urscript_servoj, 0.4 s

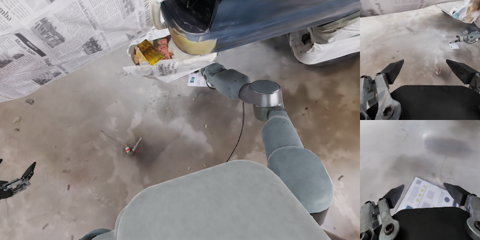R joints -14 69 -62 29 90 -9 6, 678 -272 28, 61 3 -79, 5 -100 0, 101. L joints 135 -52 -111 -121 -51 33 52, 297 457 523, 74 -31 -59, -38 -93 0, 101. Camera 109 8 1191, 23 -7 -97, -30 -95 0
servoj([-0.2426, 1.2100, -1.0889, 0.5093, 1.5746, -0.1579, 0.1005]) # right
rq_move(1) # right
servoj([2.3609, -0.9014, -1.9399, -2.1198, -0.8964, 0.5840, 0.9094]) # left
rq_move(0) # left

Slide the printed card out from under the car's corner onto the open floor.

servoj([-0.2475, 1.2204, -1.0890, 0.4886, 1.5720, -0.1549, 0.0903]) # right
rq_move(0) # right
